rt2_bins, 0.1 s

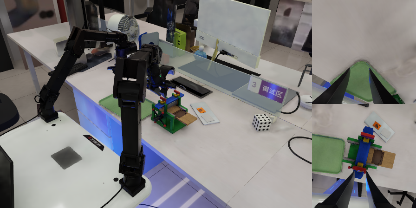R 324 -149 180, 39 0 -92, 15 -99 6, 24. L 442 252 62, -1 -1 -100, 75 -66 0, 40. Camera -377 -765 754, 61 57 -55, 68 -73 0

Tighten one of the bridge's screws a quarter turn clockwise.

0 135 126 131 126 134 150 186 128 128 128 128 128 128 136
